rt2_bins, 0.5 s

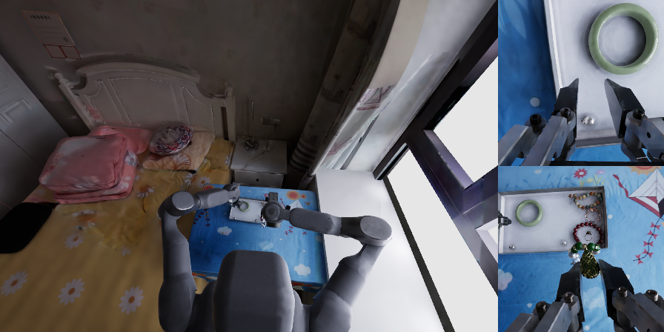R 487 -68 272, 44 1 -90, 2 -100 0, 19. L 621 133 64, 24 -5 -97, -17 -99 1, 25. Camera -42 10 1292, 64 4 -76, 9 -100 2

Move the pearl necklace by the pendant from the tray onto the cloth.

0 128 128 128 128 128 128 208 89 133 122 133 152 150 178
